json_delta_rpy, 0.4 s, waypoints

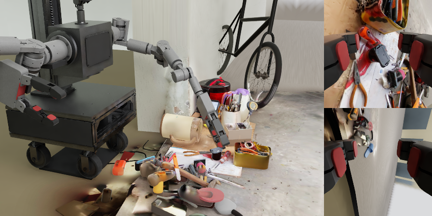R 171 -498 411, 93 2 -36, 36 2 93, 106. L 752 95 73, 55 -39 -74, 23 -78 58, 106. Camera 1026 -1619 904, -32 88 -34, 94 34 0

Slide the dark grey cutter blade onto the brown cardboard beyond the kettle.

{"left": {"position": {"x": 0.8, "y": -12.9, "z": -5.2}, "rotation": {"roll": -1.4, "pitch": 2.0, "yaw": 4.6}}}
